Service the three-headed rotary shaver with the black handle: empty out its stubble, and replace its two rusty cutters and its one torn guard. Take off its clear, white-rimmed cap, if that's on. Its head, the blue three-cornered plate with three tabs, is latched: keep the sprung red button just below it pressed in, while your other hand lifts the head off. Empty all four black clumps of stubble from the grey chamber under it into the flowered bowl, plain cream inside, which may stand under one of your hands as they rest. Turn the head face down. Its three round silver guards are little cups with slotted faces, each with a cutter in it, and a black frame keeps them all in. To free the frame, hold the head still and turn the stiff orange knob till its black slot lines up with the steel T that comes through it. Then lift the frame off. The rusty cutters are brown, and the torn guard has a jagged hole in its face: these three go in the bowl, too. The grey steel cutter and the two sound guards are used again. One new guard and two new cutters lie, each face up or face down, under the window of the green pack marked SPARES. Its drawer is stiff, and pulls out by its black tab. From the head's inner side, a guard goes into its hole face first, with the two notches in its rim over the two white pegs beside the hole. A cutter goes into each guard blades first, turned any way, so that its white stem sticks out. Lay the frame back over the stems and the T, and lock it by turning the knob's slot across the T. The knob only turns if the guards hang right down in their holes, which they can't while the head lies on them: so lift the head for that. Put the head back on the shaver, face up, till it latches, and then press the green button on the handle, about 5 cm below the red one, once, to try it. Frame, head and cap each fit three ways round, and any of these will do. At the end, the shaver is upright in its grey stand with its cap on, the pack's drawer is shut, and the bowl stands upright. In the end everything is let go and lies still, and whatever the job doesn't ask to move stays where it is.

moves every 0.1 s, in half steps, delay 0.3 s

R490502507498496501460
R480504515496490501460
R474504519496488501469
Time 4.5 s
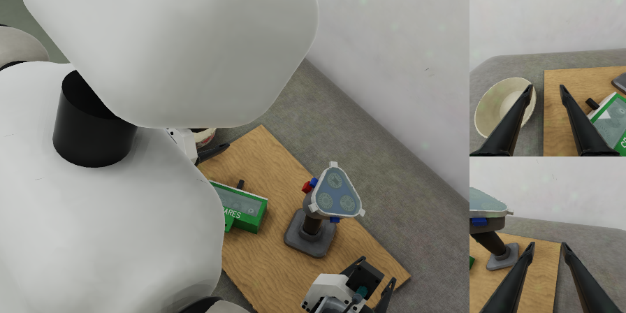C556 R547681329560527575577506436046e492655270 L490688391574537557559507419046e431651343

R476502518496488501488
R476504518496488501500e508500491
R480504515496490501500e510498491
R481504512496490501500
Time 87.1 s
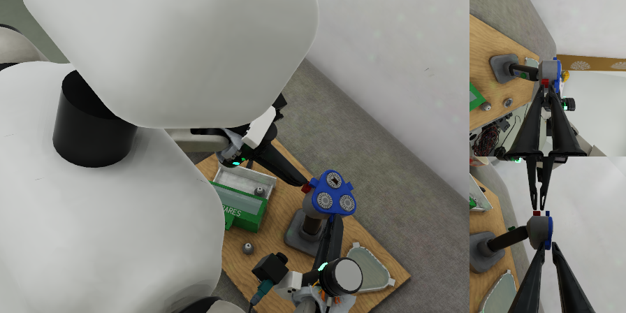C556 R532671343519488597539410481007e510651267 L521669353581545463540411479000e445647367

hold
L501502497
L503504497500498500500
L503504497
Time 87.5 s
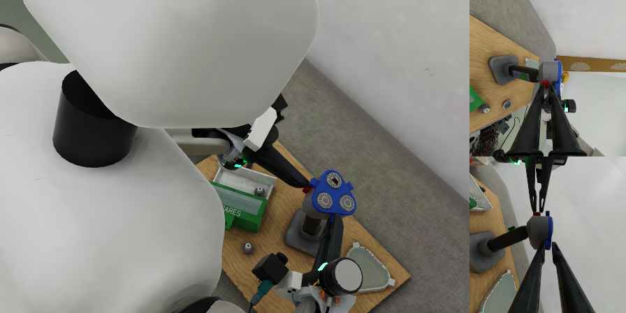C556 R532671343519488597539410481007e510651267 L522669353581545464540411479000e445647366

L500500500
L500500500
L498500501
L496498501
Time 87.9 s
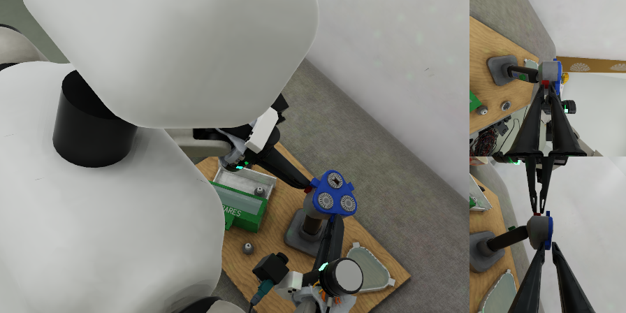C556 R532671343520488597539410481007e510651267 L522669353582545465540411479000e446647366

hold
L498504501
L497506499499498498500
L497508499
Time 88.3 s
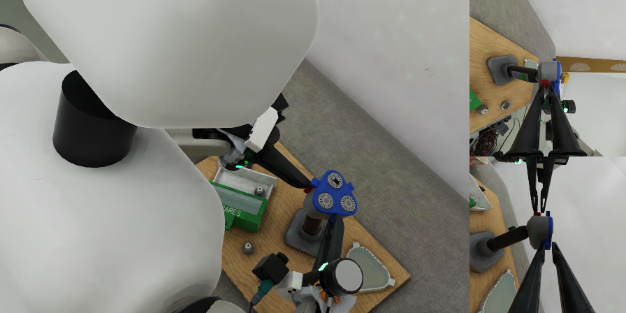C556 R532671343520488597539410481007e510651267 L522669353582545465540411479000e446647366

L497506499
L498504501
L497504499
R500498500 L497504499
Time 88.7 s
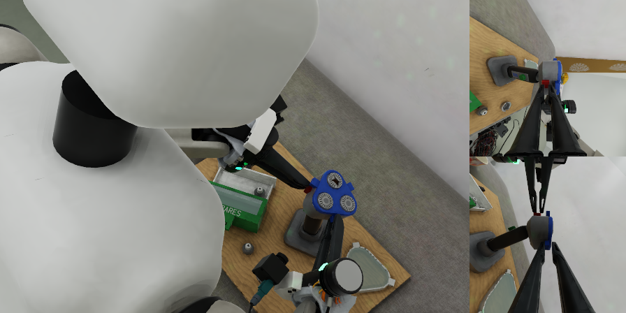C556 R532671343520488597539410481007e510651267 L522669353583544465539410479000e445647365

R502496499
R502496499
R502496499
R504494499
R504492499
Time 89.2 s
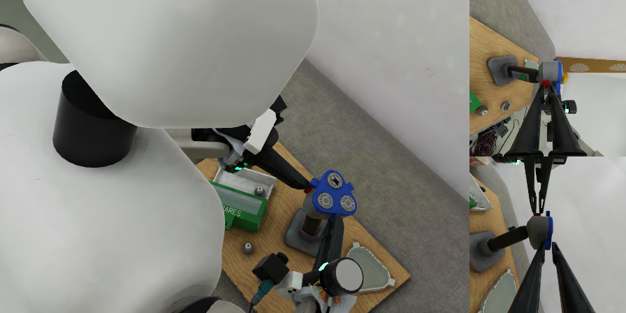C556 R532671343519489597540410482007e510651267 L522670353583544465539410479000e445647365

R504492499
R504492499
R504492501
R504494501
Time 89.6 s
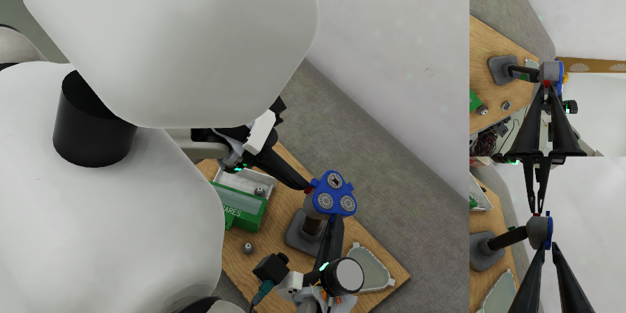C556 R532670342519489598540410482007e510651266 L522670353583544465540410479000e445647365

R504494501
R504494501
R504494501
R504494501
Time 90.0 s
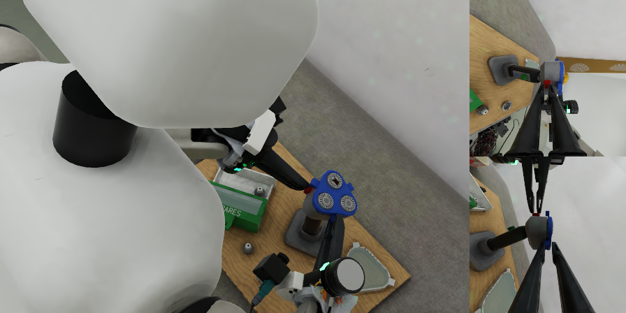C556 R532670342519489598540410482007e510651266 L522670353583545465540411479000e445647365

R503496501
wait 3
R506488498 L493496504
R509476495 L485492507
R505484496 L489494506
R507486496 L489494506
